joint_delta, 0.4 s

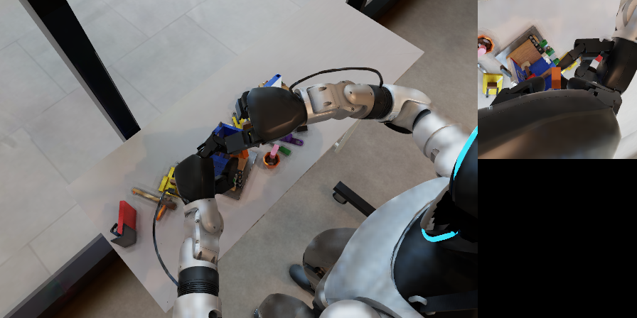R joints -46 -46 35 -19 -38 -9 15, 299 2 226, 27 34 -90, 14 91 39, 28, tips -21 69 129, -21 103 123, -51 43 53. L joints -50 53 -70 4 -29 -17 26, 310 19 186, -12 -92 -38, 78 -33 54, 6, tips 19 76 122, 13 84 121, 47 33 51. Camera 134 191 719, 28 -30 -91, -73 -68 0

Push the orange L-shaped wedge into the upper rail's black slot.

R510509511512484502489486t501507498i501498499 L500500500500500500500494t500500500i500500500
